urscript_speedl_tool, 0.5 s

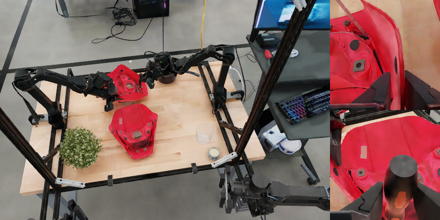R -133 1002 1013, -89 45 9, 14 8 99, 23. L -255 1068 924, 65 70 28, 8 30 -95, 7. Camera 1172, 0 79 62, 100 0 0

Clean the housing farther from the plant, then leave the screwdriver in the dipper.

speedl(in_tool([-0.012, 0.003, -0.013, 0.08, 0.26, 0.18]), a=5) # right
rq_move(255) # right
speedl(in_tool([0.000, 0.000, 0.000, 0.00, 0.00, 0.00]), a=5) # left
rq_move(255) # left
